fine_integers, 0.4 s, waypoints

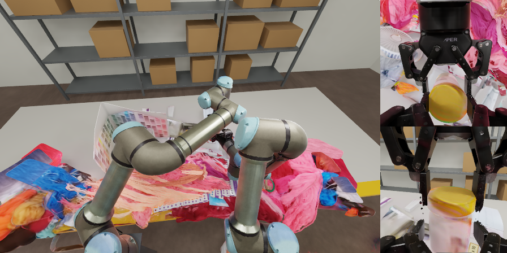R 611 -188 241, 93 25 -26, 26 -97 0, 72. L 606 -189 295, 0 0 -100, -20 98 0, 53. Camera -49 15 1033, 66 -3 -75, -5 -100 0
61087,-18795,24117,-23587,-3124,-17987,7207,60599,-18945,29454,3185,-31218,32,5342

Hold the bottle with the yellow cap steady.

61371,-18677,24036,-23590,-3121,-17986,3050,60593,-18939,29450,3178,-31215,31,1287
